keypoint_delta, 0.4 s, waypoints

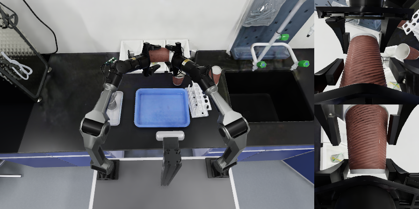R 51 670 625, -56 32 76, 4 -91 42, 66. L 0 665 607, 74 31 59, -3 90 -43, 85. Camera 1047, 0 89 46, 100 0 0

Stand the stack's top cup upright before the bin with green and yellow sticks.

R500500500500496502500504498 L499495499497494511497504501
